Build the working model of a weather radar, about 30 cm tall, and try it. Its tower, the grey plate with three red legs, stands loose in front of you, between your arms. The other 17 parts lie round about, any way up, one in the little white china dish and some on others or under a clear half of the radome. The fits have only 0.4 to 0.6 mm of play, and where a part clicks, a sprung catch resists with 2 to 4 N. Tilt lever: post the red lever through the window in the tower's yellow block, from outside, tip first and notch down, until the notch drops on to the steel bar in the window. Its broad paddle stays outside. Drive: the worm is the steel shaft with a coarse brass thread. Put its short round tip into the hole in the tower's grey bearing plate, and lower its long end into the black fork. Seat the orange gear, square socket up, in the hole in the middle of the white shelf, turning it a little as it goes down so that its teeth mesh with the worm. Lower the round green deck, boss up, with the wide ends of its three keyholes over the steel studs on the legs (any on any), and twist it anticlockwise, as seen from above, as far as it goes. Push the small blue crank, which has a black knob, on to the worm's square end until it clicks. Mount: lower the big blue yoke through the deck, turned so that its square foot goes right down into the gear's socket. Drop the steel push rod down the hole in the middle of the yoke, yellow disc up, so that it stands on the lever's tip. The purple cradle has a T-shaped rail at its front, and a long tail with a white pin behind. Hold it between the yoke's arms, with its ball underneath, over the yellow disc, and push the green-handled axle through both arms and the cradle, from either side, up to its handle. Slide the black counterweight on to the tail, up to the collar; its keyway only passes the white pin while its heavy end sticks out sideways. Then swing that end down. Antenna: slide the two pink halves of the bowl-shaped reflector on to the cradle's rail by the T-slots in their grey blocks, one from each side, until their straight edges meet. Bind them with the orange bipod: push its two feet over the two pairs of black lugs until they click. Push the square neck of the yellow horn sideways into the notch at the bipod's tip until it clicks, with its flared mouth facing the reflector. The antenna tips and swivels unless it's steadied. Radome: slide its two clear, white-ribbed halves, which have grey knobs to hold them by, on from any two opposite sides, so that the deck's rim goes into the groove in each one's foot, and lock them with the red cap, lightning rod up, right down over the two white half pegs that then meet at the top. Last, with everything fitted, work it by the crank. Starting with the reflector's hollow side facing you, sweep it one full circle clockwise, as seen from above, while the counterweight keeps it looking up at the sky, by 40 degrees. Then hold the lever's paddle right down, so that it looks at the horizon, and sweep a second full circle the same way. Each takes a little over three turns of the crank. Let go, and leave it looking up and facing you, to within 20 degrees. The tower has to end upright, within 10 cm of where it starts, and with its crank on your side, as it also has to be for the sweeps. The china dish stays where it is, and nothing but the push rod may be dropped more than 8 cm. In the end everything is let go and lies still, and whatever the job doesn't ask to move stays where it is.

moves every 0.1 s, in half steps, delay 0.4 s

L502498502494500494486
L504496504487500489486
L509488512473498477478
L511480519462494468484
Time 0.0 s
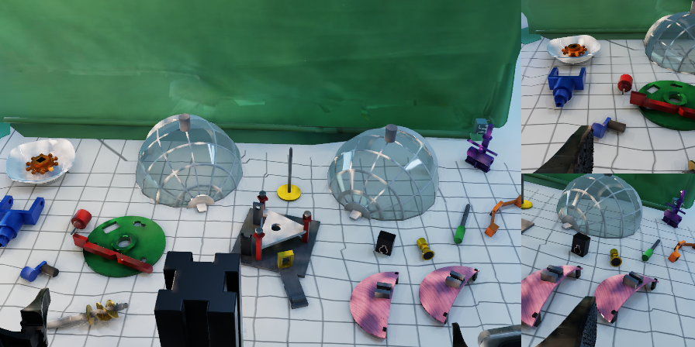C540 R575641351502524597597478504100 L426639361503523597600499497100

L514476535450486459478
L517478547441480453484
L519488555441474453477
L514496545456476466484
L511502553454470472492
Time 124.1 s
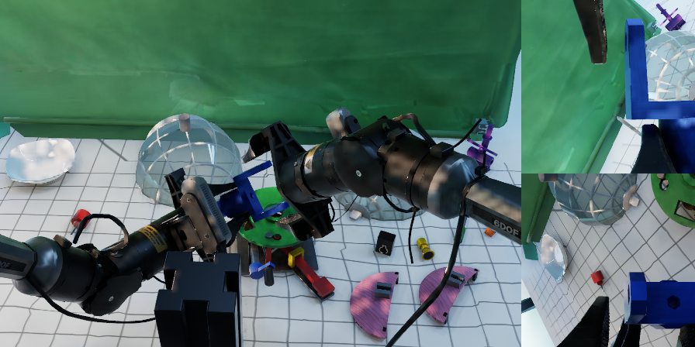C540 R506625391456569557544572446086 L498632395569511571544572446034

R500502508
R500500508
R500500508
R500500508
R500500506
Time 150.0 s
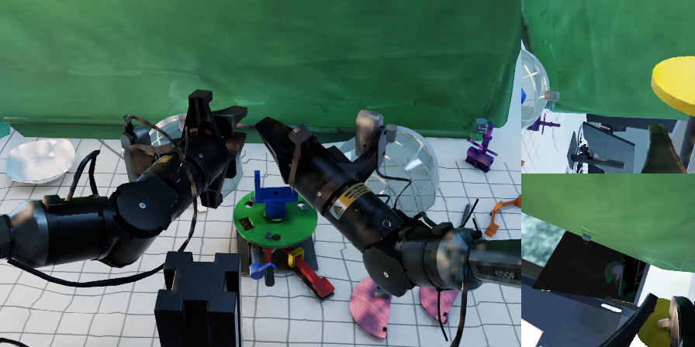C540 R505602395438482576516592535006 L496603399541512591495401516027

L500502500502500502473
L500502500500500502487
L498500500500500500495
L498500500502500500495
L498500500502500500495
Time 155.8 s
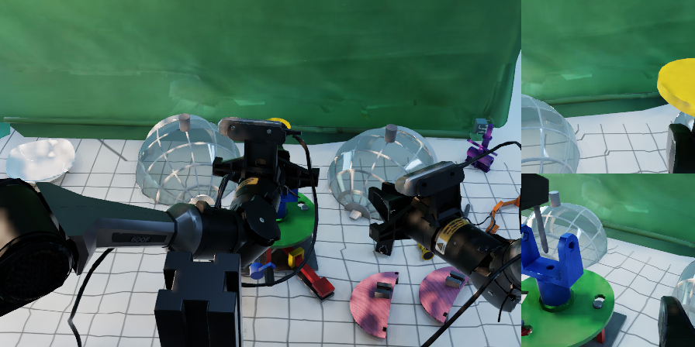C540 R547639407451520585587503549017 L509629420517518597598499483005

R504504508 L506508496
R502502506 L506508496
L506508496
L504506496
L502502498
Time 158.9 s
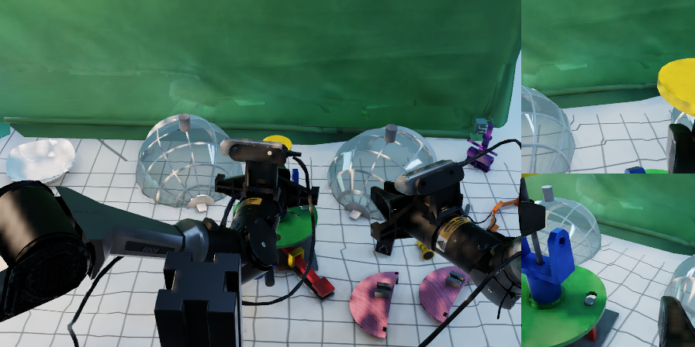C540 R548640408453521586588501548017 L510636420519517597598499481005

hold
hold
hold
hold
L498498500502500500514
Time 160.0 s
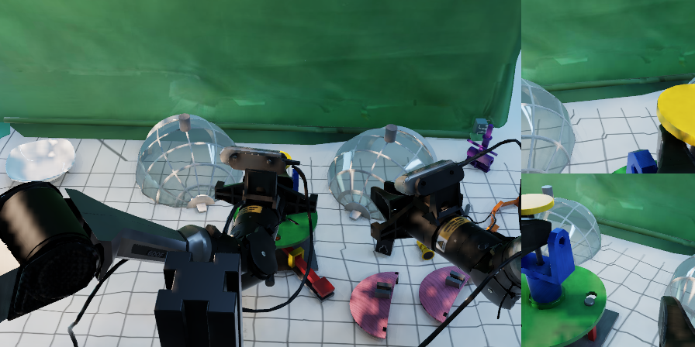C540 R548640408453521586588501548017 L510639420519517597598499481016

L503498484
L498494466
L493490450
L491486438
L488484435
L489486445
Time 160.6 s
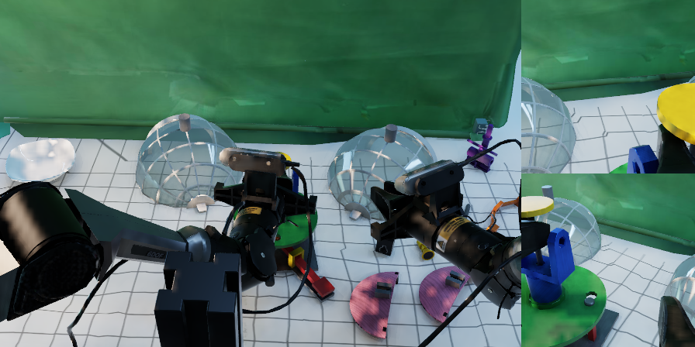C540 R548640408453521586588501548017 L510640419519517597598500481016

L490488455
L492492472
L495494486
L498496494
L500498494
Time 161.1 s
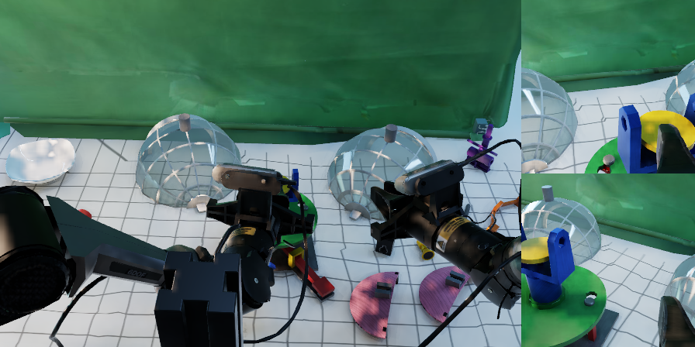C540 R548640408453521586588501548017 L508637407520517597598500480016

L500498494
L500498496
L500498496
hold
hold
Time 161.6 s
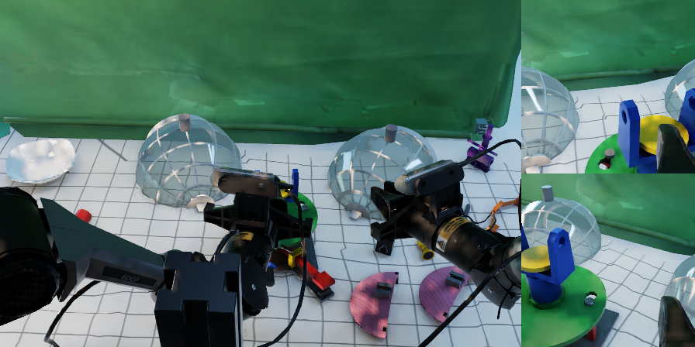C540 R548640408453521586588501548017 L507637406519517597598500480016

hold
hold
hold
R511502509502502496500
R519502519502506492500
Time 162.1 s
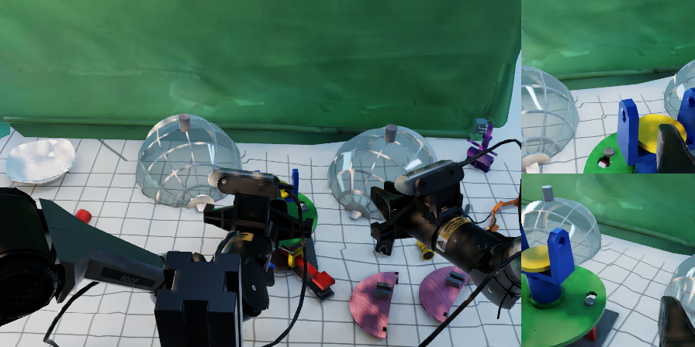C540 R548640408453521586588501548017 L507637405519517597598499481016

R544504540503516482505
R569508556505524474505
R600512575502534464506
R619516582500538458500
R633520581496540454505
R638524577492542454500
R644528568484540455507
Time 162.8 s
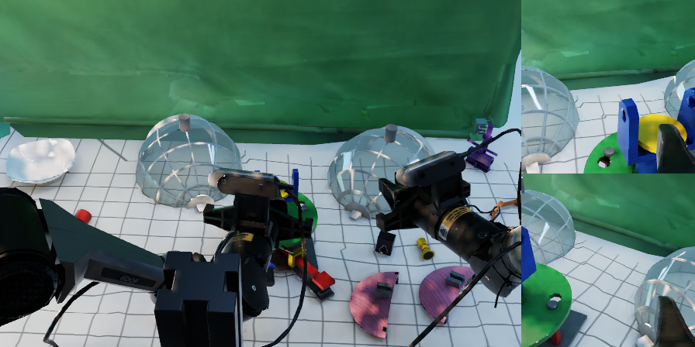C540 R556641417465524590591488539023 L507637405519517597598499481016

R646532562478538455505
R649540552470534458508
R647548544464530462506
R636552539460522468506
R628554535456514472500
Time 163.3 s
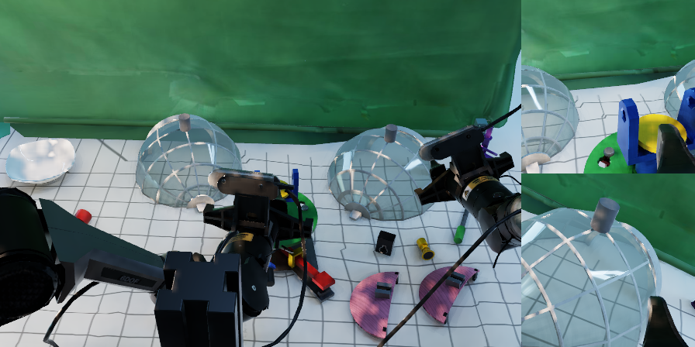C540 R580645433496534594591462517031 L507637405519517597598499481016

R600558531455498484500
R576564526452484493500
R542552530462466502500
R518538535472452510500
R498512538491448511500
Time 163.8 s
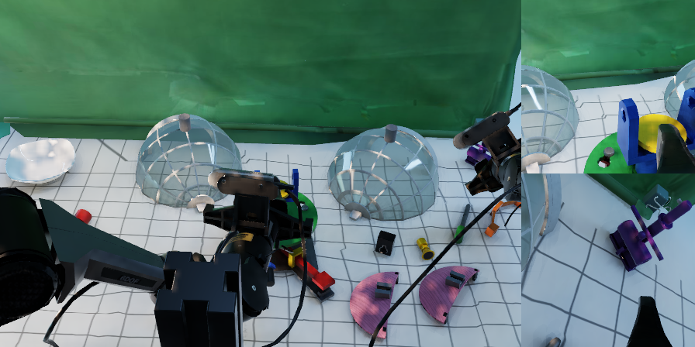C540 R608655444522553582581443515041 L507637405519517597598499481016

R488494537501448510500
R485486527506458508500
R487484519508466506500
R492488506504482504500
R498494500502490502500
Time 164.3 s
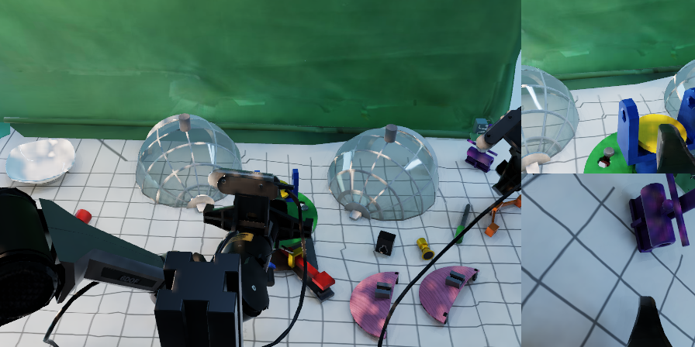C540 R616664453499569572572450548041 L507637405519517597598499481016

R502496498
R504496496
R504496496
R504496496
R504496498
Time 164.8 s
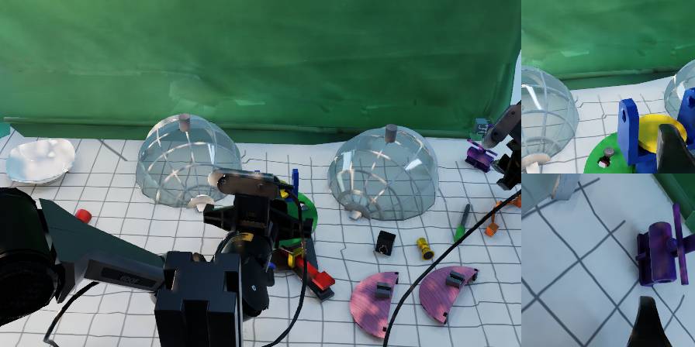C540 R614662455488566574565449556041 L507637405519517597598499481016

R502496498
R500496498
hold
hold
R496502506
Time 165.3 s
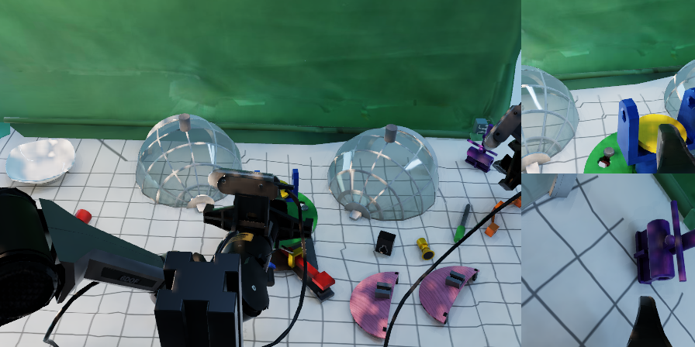C540 R614662455487566574565450556041 L507637405519517597598499481016

R495506510
R493516522
R490530531500498500500
R486544537
R484550539498496500500
R484546539
R484542535
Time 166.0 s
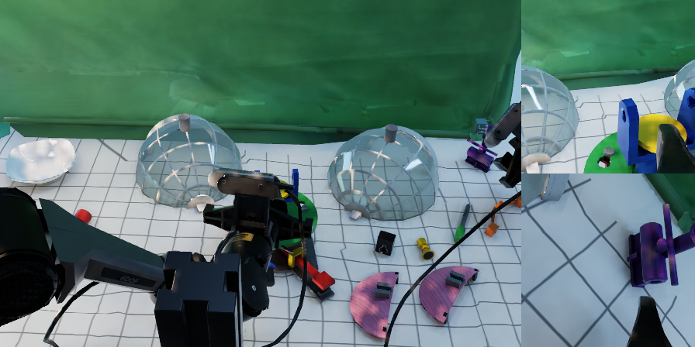C540 R615662457488565575565449556041 L507637405519517597598499481016

R486534529
R487528523
R491522515
R491518511
R492512506
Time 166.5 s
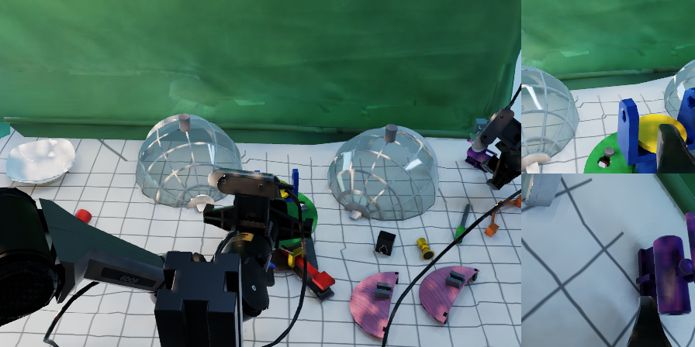C540 R613671465486565574564449557041 L507637405519517597598499481016

R492510504
R492508502
R492508500
R492508500
R492508500
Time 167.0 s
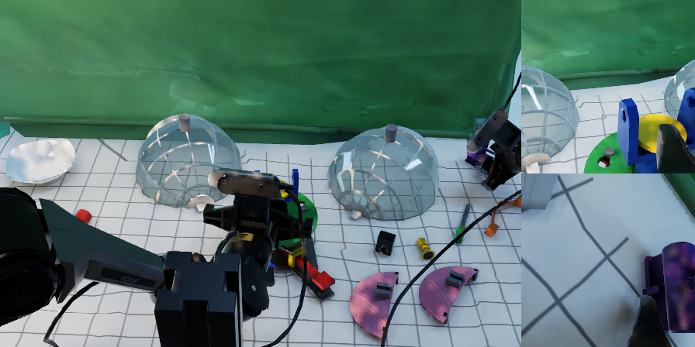C540 R612673467486565574565449557041 L507637405519517597598499481016

R492508500
R496508500
R500506500
R502504500
hold
hold
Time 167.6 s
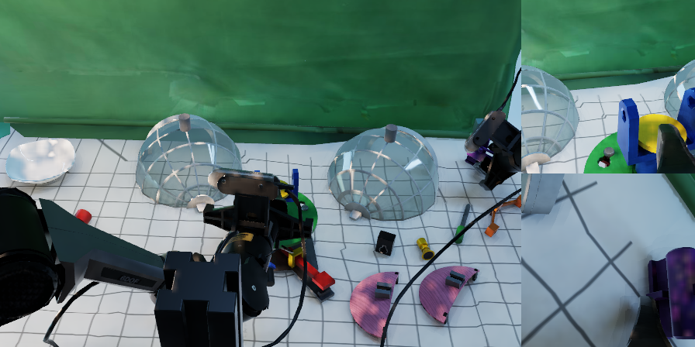C540 R611673467485566574564449558041 L507637405519517597598499481016

hold
R502498500502500500471
R502498500502500500471
R502498500502498498484
R502498500500500500493
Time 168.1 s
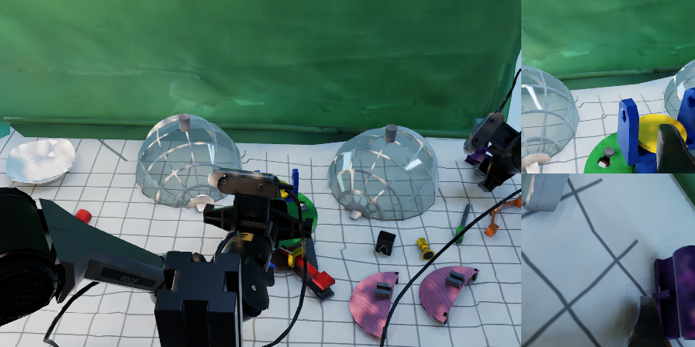C540 R611674467486566573564450558041 L507637405519517597598499481016

R502498500500500500493
R502498500500500500493
hold
hold
hold
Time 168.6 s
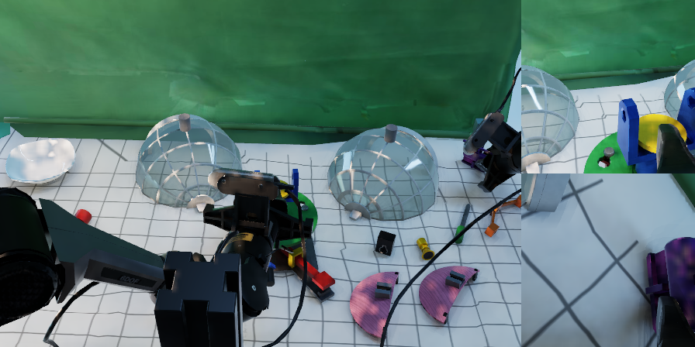C540 R611674467485566574564449558019 L507637405519517597598499481016

hold
R502492500 L494486504504504502500
R504484500 L492474508510508501500
R496464500500500498490 L489448511520518505506
R490448499500500494490 L487426511530526508506
R470424498501498484490 L484410497539538514506
R448402499501496474504 L485402481545546518500
R420388496504494462500 L486416457545552524505
R399386493507492454490 L489430441544556530500
R391384486515488451490 L490460420538556536500
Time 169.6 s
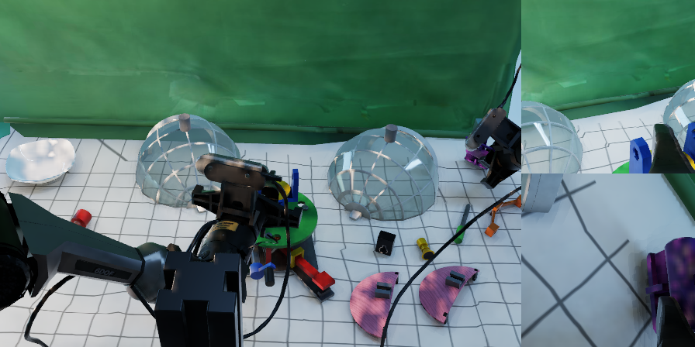C540 R612668467488567573562448558019 L504625406530503595595507470023

R393382480519486451490 L489482406534554540500
R398382469527482452504 L484512391528552543500
R406382461533482452500 L482534385527552547500
R405392447540476456490 L478560381521548549500
R396400438542468460490 L475576379517546551500
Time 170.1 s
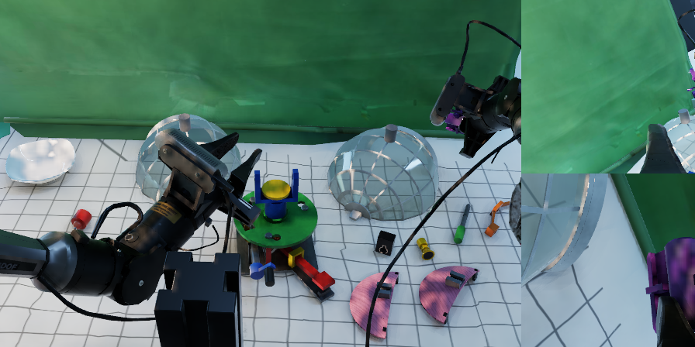C540 R592646464501566576538430560019 L499610394564486576574538444027

R384418424542458468504 L474580393513538547500
R375430417541452474500 L473578409508530544500
R371452407535448482490 L479564437504520532500
R370466399527446486490 L484550459501512524500
R372482391520444495504 L489530483499506512500
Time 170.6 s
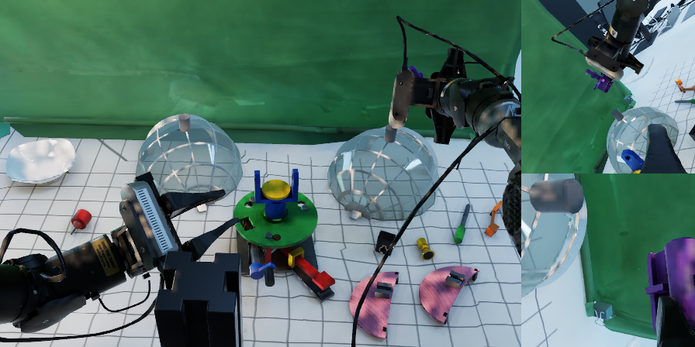C540 R572626452503546589503411546019 L494619369588500548535567435027

R374492385514444497500 L494518496496500506500
R379502378510444501490 L496510502
R383508374506444502490 L496506502
R391516368502444504504 L496506504
R396522361500446504500 L496506506
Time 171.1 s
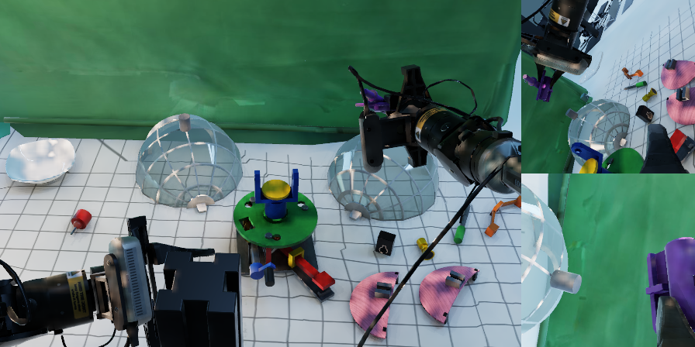C540 R549621432475531592481406527019 L491627360592512538518574435027

R406528357496446506490 L498506504
R414530352492448506490 L498504502
R422534350490448507504 L498504502
R430536346488448505500
R434538353486452505490
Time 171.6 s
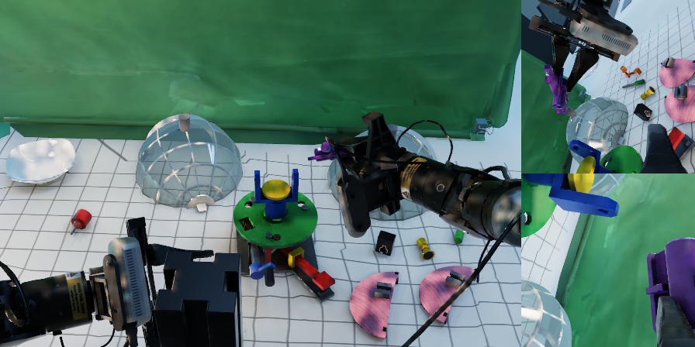C540 R529625405444530577473405517019 L491628360591513539518573434027

R438538363484454507490
R435536409486462507504
R431534448488470507500
R428536496492480504490
R425538528494490502490
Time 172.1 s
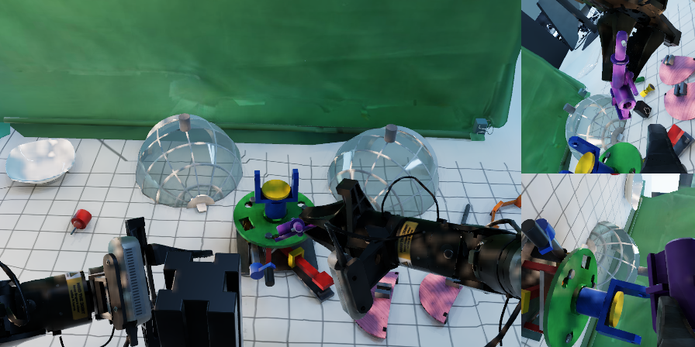C540 R516632377422534553470406515019 L491628360591513539518572434027

R438526535498496504504
R452522531
R473516517498500500490
R486508509
R492504500498500500504
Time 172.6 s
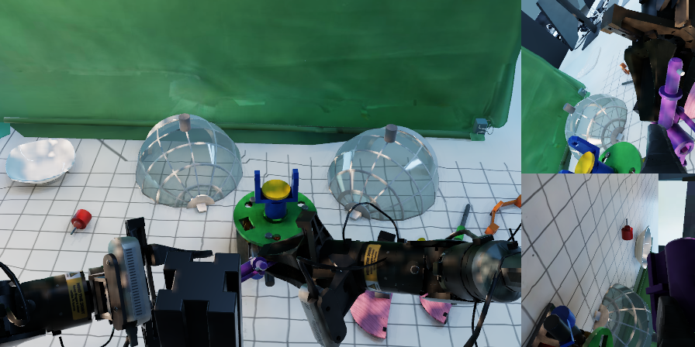C540 R502640375415535539469406516019 L490628360591513539518573434027

R494504498
R494504496498498502490
R494504498
R496502496498498500504
R496498496
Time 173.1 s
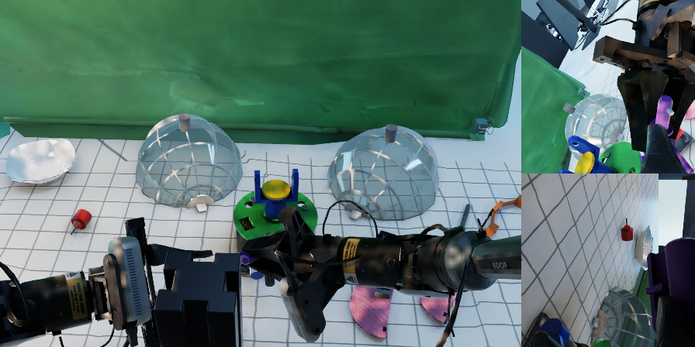C540 R500641378415535540469406516019 L490628360591513539518573434027

R496496498500500502490
R498496498
R500498500500500500504
hold
R500498500500500500490
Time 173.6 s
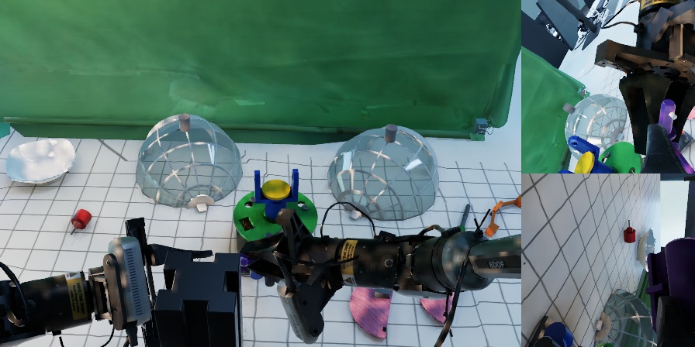C540 R499642377415535539469406517019 L490628360591513539518572434027

L508500502500502500500
R500500500500500500504 L514500503
L523500511500504500500
R500498500500500500490 L529494518502506498500
L537494524
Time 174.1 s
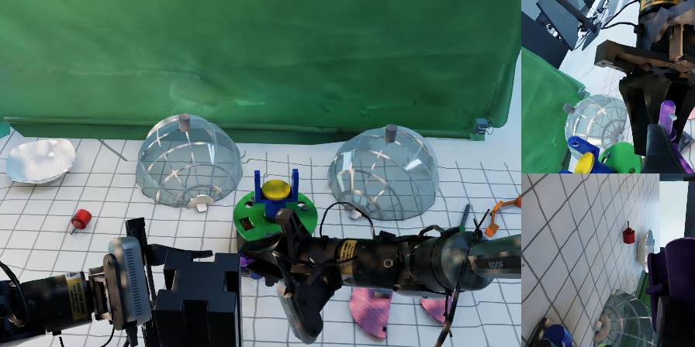C540 R499642377415535539469406517019 L491628360591514539518572433027

R500500500500500500504 L541494524502504496500
L539494522
R500500500502500500490 L533492520
L525490515
R500500500502500500504 L519490511
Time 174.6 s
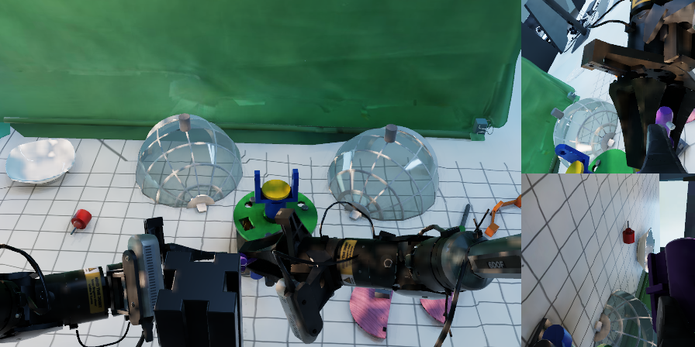C540 R499642377415535539469406517019 L496631363592515535514571431027

L510490507
R500500500500500500490 L506490508
L504490506
R500500498500500500504 L504490506
L504490506
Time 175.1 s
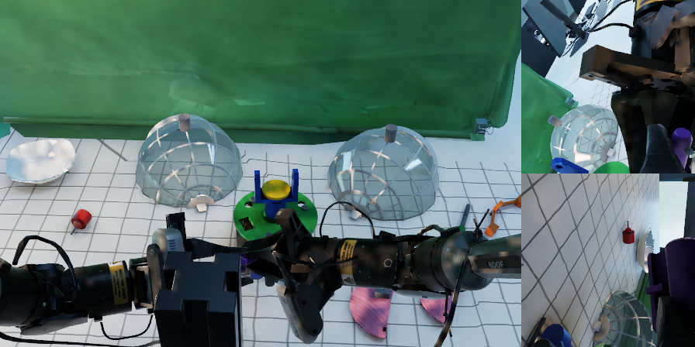C540 R499642377415535539469406517019 L501631364593515534514571431027

R500500498500500500490 L504490506
L502492506
R502500500500500500504 L500496504
hold
R502500500500500500490
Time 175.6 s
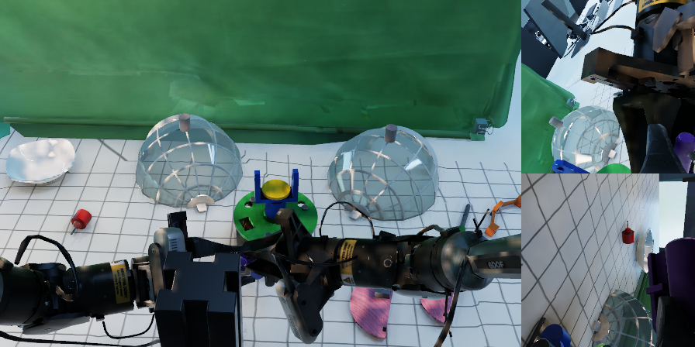C540 R499642377415535539469406516019 L501630365593514534515571432027

hold
R500500498500500500504 L500500500500500500478
L500498500500500500478
R500502498500500500490 L500500500500500500490
hold
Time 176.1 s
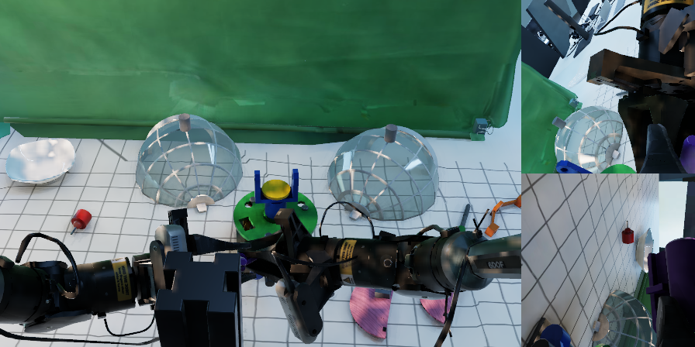C540 R499642377415535539469406516019 L501630365593514535515572432027

R500500500500500500504
hold
R500500500498500500490
hold
R500500500498500500504
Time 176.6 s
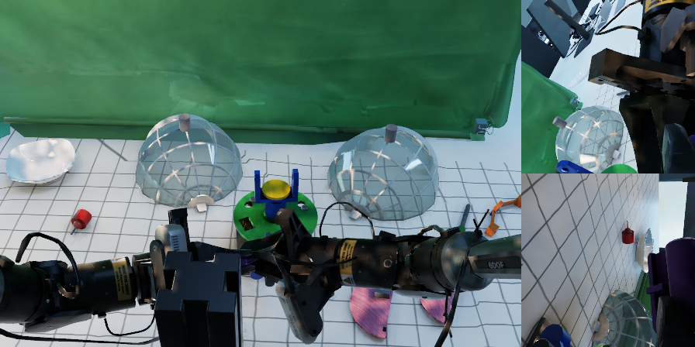C540 R499642377415535539469406516019 L501630365593514535515572432009

hold
R500500500498500500514
R500500500498500500512
R500500500500500500507
hold
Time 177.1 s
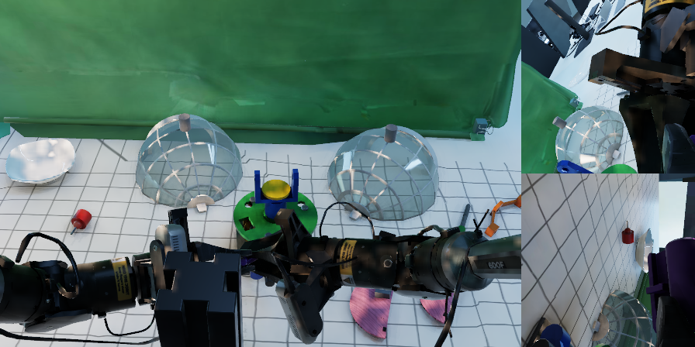C540 R499642377415535539469406516019 L501630365593514535515572432009

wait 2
R506498500
R514494497
R529488488
R543484484
R553484475
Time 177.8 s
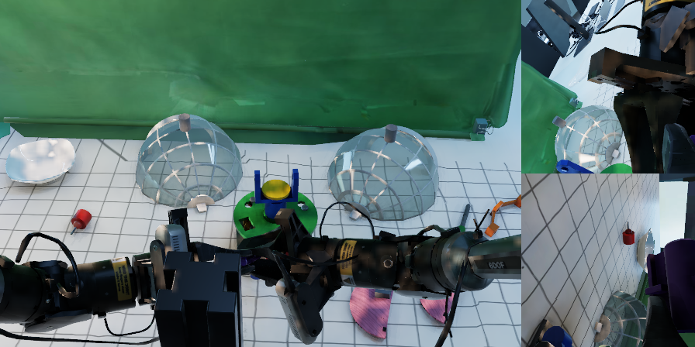C540 R499642377415535539469406517031 L501630365593514535515572432009

R557484471
R547490471
R537494474
R521500483
R512502491
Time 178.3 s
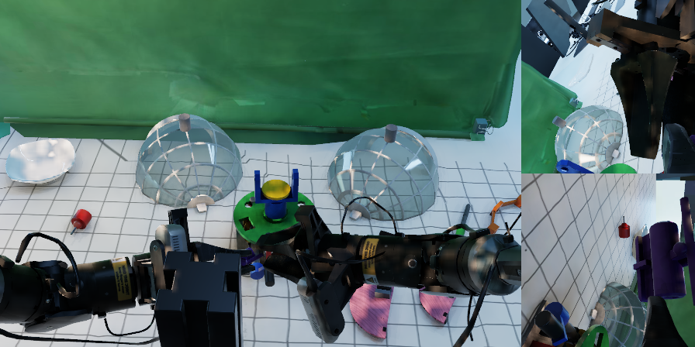C540 R507637374415534540469406515031 L501630365593514535515572432009

R506504496
R504504496
R502504496
R502504498
R502504498
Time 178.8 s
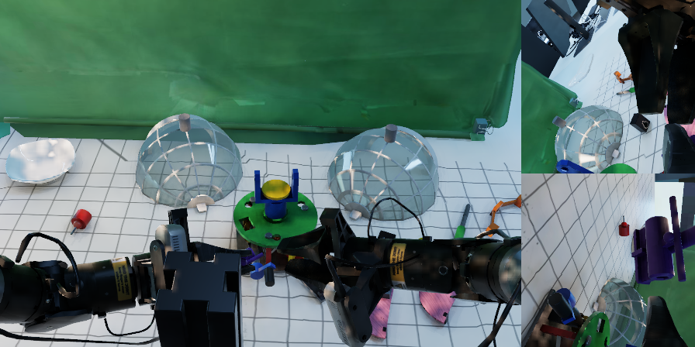C540 R512636372415535539469406515031 L501630365593514535515572432009

hold
hold
hold
hold
hold
